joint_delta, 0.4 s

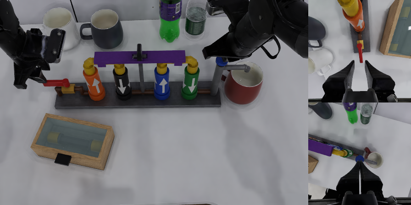R joints 22 105 -84 0 53 1, 411 -152 185, 34 13 -93, 34 -94 -1, 0. L joints -3 112 -84 -5 59 96, 411 275 112, 11 -9 -99, -99 8 -12, 27. Camera -23 -13 719, 50 3 -86, 2 -100 -2

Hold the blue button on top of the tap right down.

R503501490491484506500 L500500500500500500501
